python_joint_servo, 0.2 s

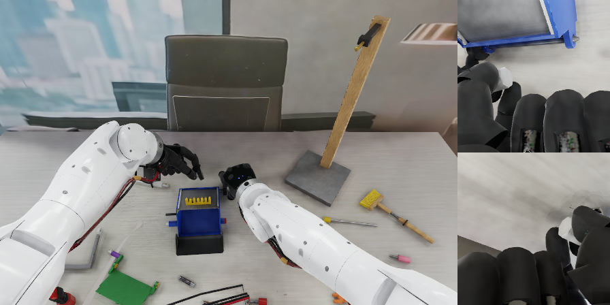R joints -57 -76 30 -56 -63 12 0, 582 -26 21, 16 35 -92, -98 0 -18, 12, tips -11 -135 189, -5 -154 187, -19 -117 104, -8 -115 99, 5 -116 88. L joints 45 -78 -57 -44 35 -2 -43, 590 69 81, -31 -76 -58, 79 13 -59, 13, tips -12 145 196, -9 161 189, -13 122 113, 1 121 103, 13 122 90. Camera 90 -16 695, 69 -1 -73, -2 -100 0
right.servo_j([-0.990, -1.332, 0.525, -0.970, -1.102, 0.210, -0.007])
right.gripper.move(0.012)
right.move_thumb(-0.011, -0.135, 0.189)
right.move_index(-0.005, -0.154, 0.187)
right.move_middle(-0.019, -0.117, 0.104)
right.move_ring(-0.008, -0.115, 0.099)
right.move_little(0.005, -0.116, 0.088)
left.servo_j([0.789, -1.357, -0.998, -0.760, 0.603, -0.031, -0.747])
left.gripper.move(0.013)
left.move_thumb(-0.012, 0.145, 0.196)
left.move_index(-0.009, 0.161, 0.189)
left.move_middle(-0.013, 0.122, 0.113)
left.move_ring(0.001, 0.121, 0.103)
left.move_little(0.013, 0.122, 0.090)

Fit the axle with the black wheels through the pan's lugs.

right.servo_j([-0.988, -1.340, 0.523, -0.966, -1.105, 0.214, -0.003])
right.gripper.move(0.000)
right.move_ring(-0.009, -0.115, 0.098)
left.gripper.move(0.000)
